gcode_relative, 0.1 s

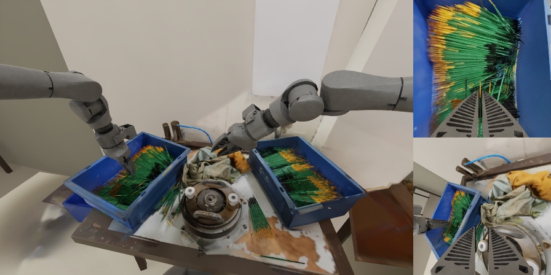R 392 -20 258, 38 55 -75, 8 -82 -56, 26. L 426 348 112, 14 -11 -98, -46 -89 3, 4. Base. Camera -116 26 636, 85 -1 -53, 0 -100 2

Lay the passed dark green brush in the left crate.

T1 G91 G1 X0.0 Y0.0 Z0.0 A0.0 B0.0 C0.0 S27.7
T2 G91 G1 X-0.6 Y2.5 Z-9.6 A0.5 B0.1 C-0.1 S0.0
